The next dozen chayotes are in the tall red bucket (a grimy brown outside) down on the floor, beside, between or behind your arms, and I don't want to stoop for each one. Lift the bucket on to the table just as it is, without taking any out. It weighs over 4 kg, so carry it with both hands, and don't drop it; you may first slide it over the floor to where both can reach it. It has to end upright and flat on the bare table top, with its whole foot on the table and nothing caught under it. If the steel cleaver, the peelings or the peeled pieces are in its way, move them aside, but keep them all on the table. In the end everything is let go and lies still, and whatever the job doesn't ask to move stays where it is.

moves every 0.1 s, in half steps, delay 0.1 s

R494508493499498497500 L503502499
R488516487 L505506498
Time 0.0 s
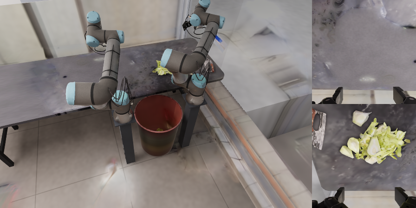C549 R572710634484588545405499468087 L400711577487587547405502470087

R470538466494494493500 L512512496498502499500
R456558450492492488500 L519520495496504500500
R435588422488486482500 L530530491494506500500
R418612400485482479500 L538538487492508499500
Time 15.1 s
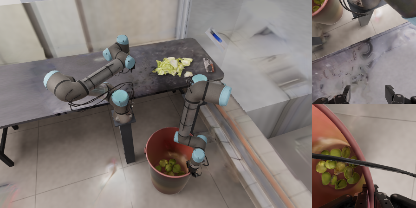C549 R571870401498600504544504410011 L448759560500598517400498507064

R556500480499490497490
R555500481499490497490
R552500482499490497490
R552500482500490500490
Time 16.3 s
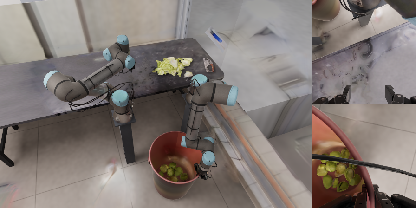C549 R586870396497600504553504415013 L448759560500598517400498507064

R566500486499488497490
R557500488499490497490
R547502491500492500490
R541504495502492501490
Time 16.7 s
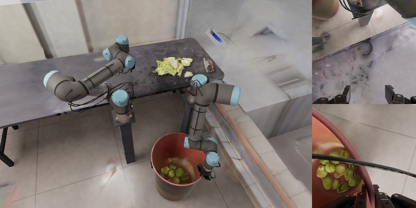C549 R593870395498600503557504418014 L448759560500598517400498507064

R538506496502492501490
R536508497502494501490
R534508501502494501490
R533510503503494499490
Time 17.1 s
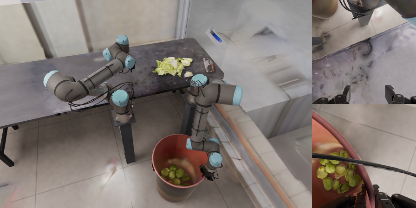C549 R596871394497600503560505420014 L448759560500598517400498507064

R531510504
R528510505503496499490
R527510507503496499490
R526510506
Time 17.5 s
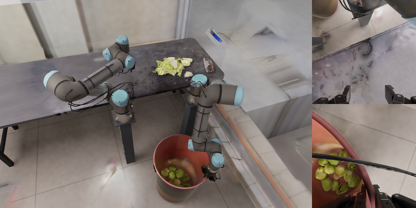C549 R599871393496600503561505421015 L448759560500598517400498507064

R523510507504496500490
R525512508
R525512508
R522512509
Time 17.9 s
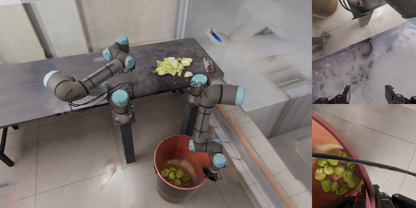C549 R601871393496600503563505422015 L448759560500598517400498507064

R520512510503498499490
R517512511
R516510513503498499490
R514510512
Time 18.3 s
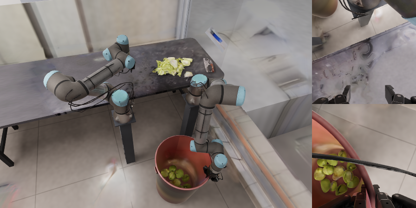C549 R603871392496600503563505423015 L448759560500598517400498507064

R514510512504498500490
R514512512
R514512512
R514512512
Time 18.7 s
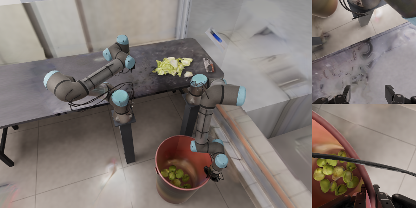C549 R603871392495600503564506423016 L448759560500598517400498507064

R514512514504498500490
R514512514
R514512514
R514512514
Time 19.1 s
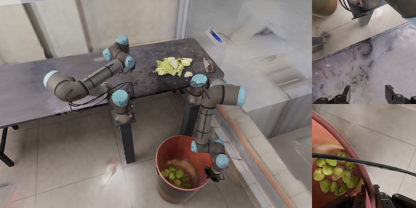C549 R604872392495600503564506424016 L448759560500598517400498507064

R512512513
R509512515
R507512514
R507512516
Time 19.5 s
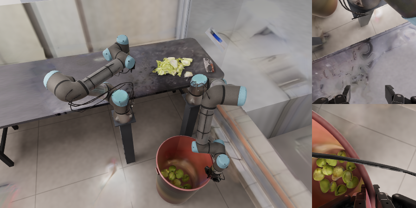C549 R605871392494600503565506424016 L448759560500598517400498507064

R500500500500500500490
hold
R500498500
R499496502
R499496502
R499496502
R498494504
R498494504
R498494504
R498492504
R497492503
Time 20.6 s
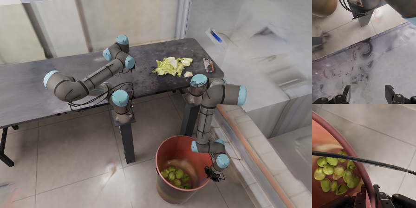C549 R604871392494600504565507424015 L448759560500598517400498507064

R497492501
R496492500
R496494500
R497496501
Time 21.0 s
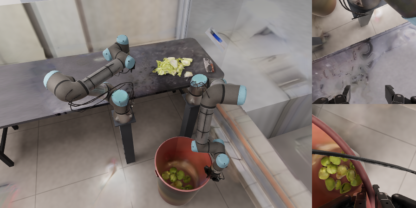C549 R603870392494600504565507424015 L448759560500598517400498507064

R497496501
R499496502
hold
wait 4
R498498499500500500516 L506508496497500501500
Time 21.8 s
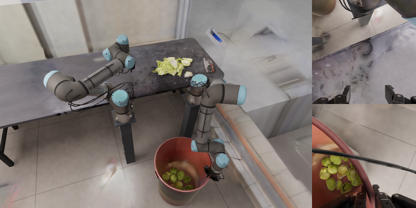C549 R603870392494600504565506424015 L448759560500598517400498507064

R498498499500498500516 L515514491496502500500
R498500499500492500533 L536536476490504503500
R498502499501486498533 L554556462487506505500
R497506497503480499526 L583584439482510508500
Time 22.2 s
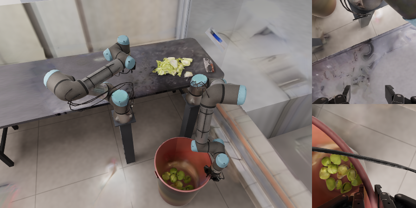C549 R604870392494600503566506425030 L451762558499599515400498508064

R497508497503474499517 L605604422478514511500
R497512497503470499500 L622622403477516514500
R498514499503466499500 L630630389476518516500
R498514499503466499500 L632634377477518519500
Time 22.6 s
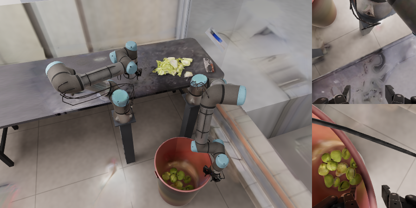C549 R603871392495600504574506433048 L464775549496600506401495514064

R498514499502466501500 L632634366479518520500
R499512497502470501500 L629632358483518521500
R498512499502474501500 L626630350485518520500
R498508499502482501500 L620628344490518520500
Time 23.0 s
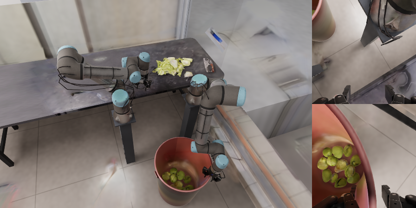C549 R603873392494600504583507444048 L481791533488599498403488522064

R498506499500488500500 L615626339492518519500
L608626335495518517500
L602626330497518514500
L594628327500518511500
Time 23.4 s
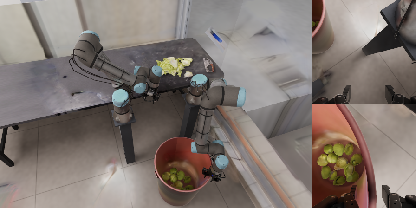C549 R603873391494600503585507448048 L495806514480598497406482530064

L589628324501518507500
L579632321502516501500
L571634320502516496500
L560638319501516492500
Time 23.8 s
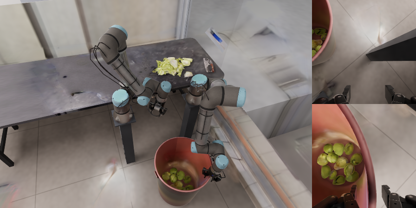C549 R603873392494600503586507449048 L507821493478598499409480537064

L552642318501516487500
L541646320499516480500
L532648321499516476500
L520640333497516471500
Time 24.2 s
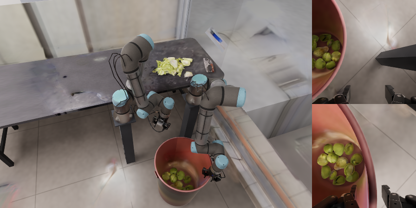C549 R603873392494600503586507449048 L513838471484599500411485543064

L509632346496514468500
L496614371494514467500
L487598395493512469500
L483574426493510474500
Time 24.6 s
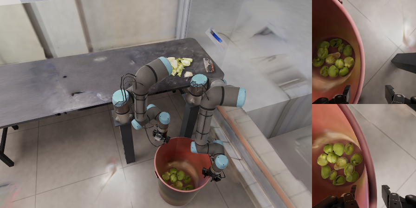C549 R603873392494600503586507449048 L514854453497600499412498548064

L482552448494508478500
L487532469497506486500
L490518483497504492500
L495510491
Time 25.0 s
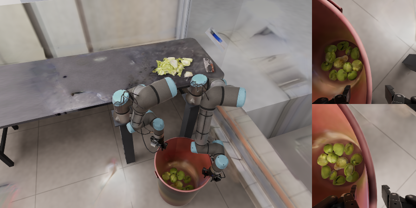C549 R603873392494600504586507449048 L513860447505600497414506551064

L497506497
hold
hold
hold
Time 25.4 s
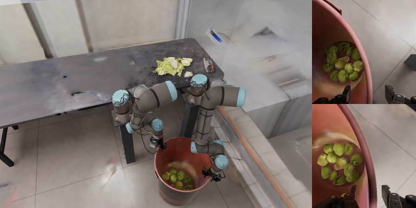C549 R603873392494600504586507449048 L512861446506600496415507551064

hold
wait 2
R503500503 L501508503
R504500506 L504518506
R505500509 L506540507
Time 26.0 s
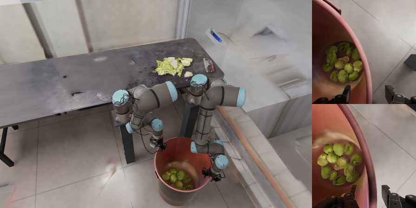C549 R603873392494600504586507449048 L512861446506600496415507552064

R505502509 L510558506
R504500506500500500492 L509568504500500500485
R503500503500500500492 L508570501500500500485
R503500503500500500482 L506560500500500500466
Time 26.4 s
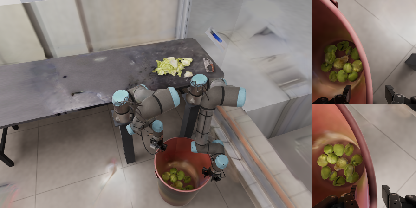C549 R603874393494600504586507449048 L513868447506600496415507552064

R502500501500500500482 L504546500500500500466
R502498501500500500460 L503530499500500500460
R502496501500500500460 L503516499500500500460
R502496501500500500469 L503508499500500500463
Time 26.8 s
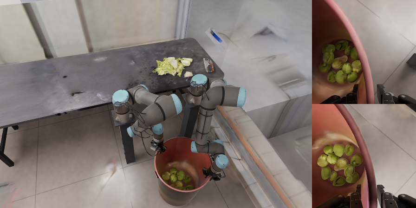C549 R604874393494600504586507449029 L513873447506600496415507552030

R500498500500500500470 L503502499500500500470
R500498500500500500485 L501500498500500500482
R500500500500500500492 L500500500500500500490
R500500500500500500492 L500500500500500500491
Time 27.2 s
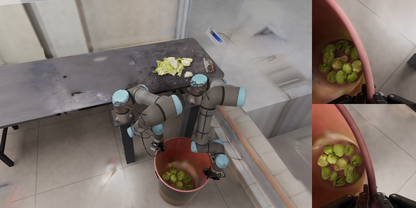C549 R604873393494600504586507449008 L514873447506600496415507552008

R500500500500500500492 L500500500500500500491
L500500500500500500491
hold
R500496500 L500498500
R500494500 L500494500
R500490500 L500490500
R500486500 L500488500
R499480497 L501480498
R500474496 L503474499
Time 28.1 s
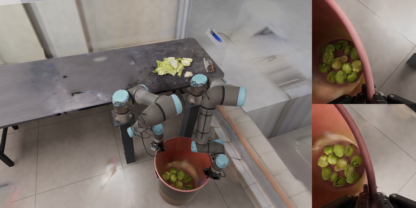C549 R604873394494600504586507449008 L514873447506600497415507552008

R500460494 L503460499
R502448494 L505448498
R507426492 L509428499
R510408491498502499492 L513408499
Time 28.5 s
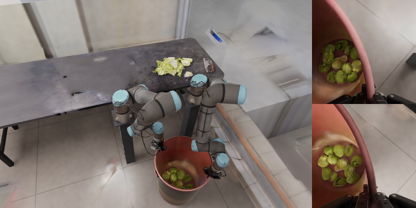C549 R604868394494600504586507449008 L514868447506600497415507552008

R517384490 L522386500
R522368488498504499492 L527368502498502499491
R527356487500506500492 L535356505498504499491
R531348487500506500492 L540348508498506499491
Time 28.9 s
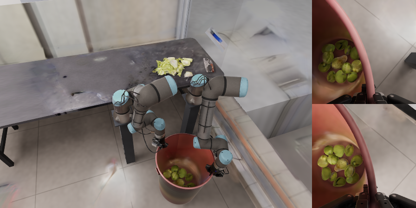C549 R606855393494600504585507448008 L517855447506600497415507552008

R532344489500506500492 L542344513500508500491
R532342489497508501492 L545340516500508500491
R528336494497508501492 L542336524500508500491
R523334496497508501492 L540332529498508499491
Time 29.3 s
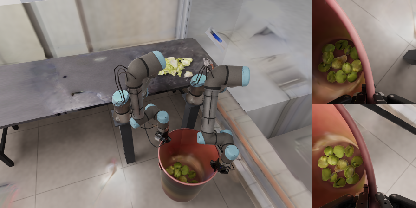C549 R610837392494600505583507445008 L522836449505600497416506555008

R511328505498510499492 L530328538498508499491
R500324511498510499492 L521324545498510499491
R485320520498510499492 L506322554498510499491
R473316528498510499492 L492320562498510499491
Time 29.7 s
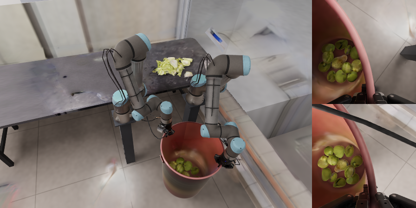C549 R611816393495600505581507442008 L525816453505600496419506558008

R460316535498510499492 L478318569498510499491
R449314542497510501492 L467318575499510497491
R439314549497508501492 L457318580499508497491
R431314552497508501492 L448316585499508497491
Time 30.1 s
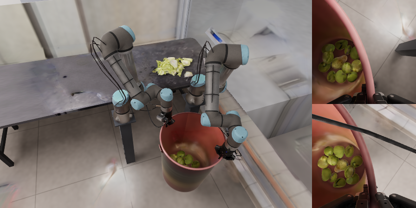C549 R606795398495600505579507439008 L523795462505600496421506561008

R425314556497508501492 L443318587498508499491
R419314560498508499492 L438318589500508500491
R418316564498508499492 L433318589500508500491
R417316566498506499492 L431320591500508500491
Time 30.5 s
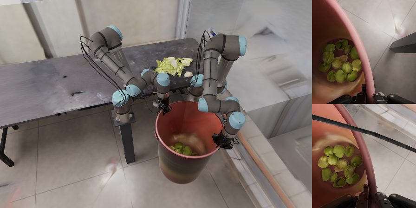C549 R597773405495600505577507436008 L516773472505600496423506564008

R416316567498506499492 L431318591498506499491
R418316568 L432318589498506499491
R423322568497504501492 L435324586
R427328568499504502492 L437330580
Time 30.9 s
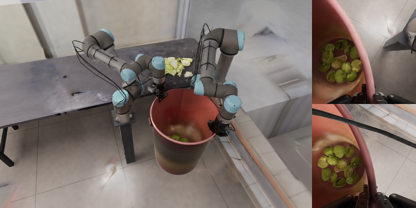C549 R587752413495600505575507434008 L508752483505600496425506566008

R436344562 L445346572499504497491
R442358556 L450360564
R453380548498504499492 L461384553
R460398540 L467400545
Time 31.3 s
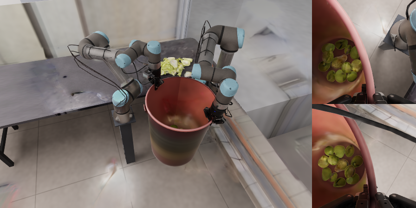C549 R580734421495600506574508433008 L502734491505600496426506567008

R471424529 L476424533
R476442523 L482444523
R484462513 L490462515
R491476507 L494476509
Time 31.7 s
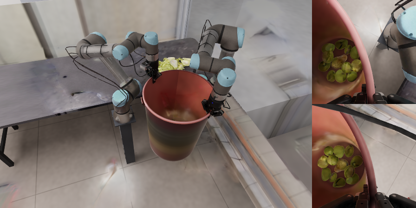C549 R577726424496600505573507432008 L499726495505600496426506567008

R492484503 L497486503
R496490500 L499490502
R496492500 L500494500
R496492498 L500494500
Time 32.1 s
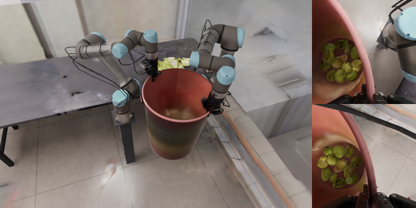C549 R576724425496600505573507432008 L499724496505600496426507567008

R496494498
R498496499
hold
hold
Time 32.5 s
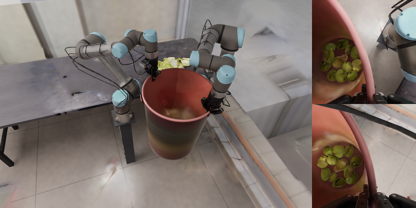C549 R576724425496600505573506432008 L499724496505600495426507567008

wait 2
R497496503 L499496502
R496490505 L498492504
R489474511 L493476512
R486462518 L488464519
R478440528 L481442531
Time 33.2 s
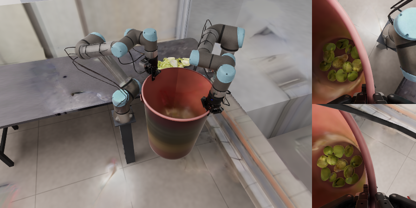C549 R576722426496600505573506432008 L498722497506600495426508567008

R472422536 L475424540
R466400551 L467402554500502500491
R462382562 L461384564
R457366580 L455368579
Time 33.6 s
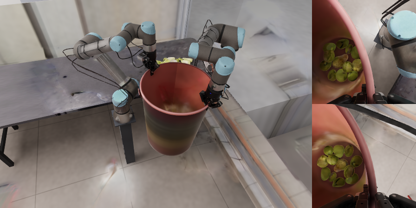C549 R572712430496600505573506432008 L495712502506600495426508567008

R453354593 L450356592
R452356608 L445358603501500503491
R454362619502498501492 L443362613
R457380627 L443380619501496503491
